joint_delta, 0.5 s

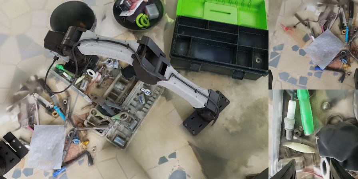R joints 29 146 135 -73 -1 7, 451 -15 60, 10 7 -99, 38 -92 -3, 41. L joints 14 79 100 -85 6 10, 276 320 320, 46 0 -89, 3 -100 2, 98. Camera -3 106 1023, 24 -22 -94, -67 -74 0

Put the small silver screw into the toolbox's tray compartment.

R500507505504515513483
